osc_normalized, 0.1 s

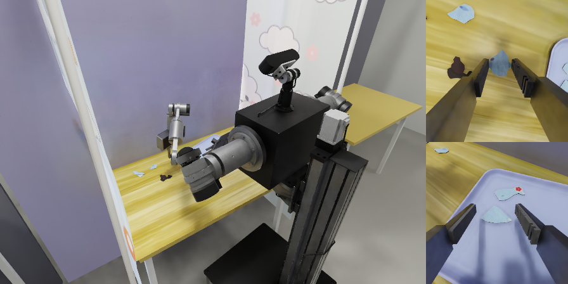R 503 -56 44, 68 40 -61, 50 -86 -1, 51. L 555 142 91, 17 -2 -99, 17 -98 5, 29. Camera -445 691 940, 63 -53 -56, -65 -76 0

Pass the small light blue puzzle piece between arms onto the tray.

[0.000, 0.000, 0.000, 0.000, 0.000, 0.000, -0.11, -0.054, -0.115, 0.156, -0.010, -0.031, -0.259, 0.44]
